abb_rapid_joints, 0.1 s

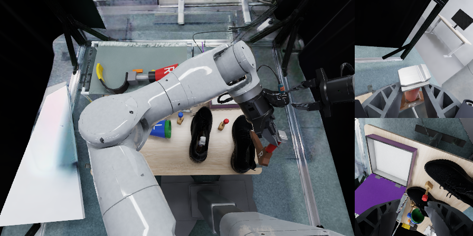R joints 48 -30 -69 -108 -140 5 -39, 411 -201 274, 21 48 -85, -92 -20 -33, 41. L joints 13 -61 -2 -89 -58 35 -77, 250 -79 327, -68 -57 -46, -72 46 51, 22. Camera 165 202 792, 32 0 -95, -1 -100 0
T_ROB_R: MoveAbsJ [47.9,-29.5,-69.4,-108.1,-140.2,5.1,-38.8], vmax, fine, tool0;
T_ROB_R: g_MoveTo 40.7;
T_ROB_L: MoveAbsJ [12.9,-60.9,-1.8,-88.7,-58.1,34.6,-76.8], vmax, fine, tool0;
T_ROB_L: g_MoveTo 21.8;

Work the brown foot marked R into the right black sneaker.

T_ROB_R: g_MoveTo 41.7;
T_ROB_L: MoveAbsJ [15.7,-62.0,-1.7,-86.0,-62.4,37.9,-76.5], vmax, fine, tool0;
T_ROB_L: g_MoveTo 0.0;
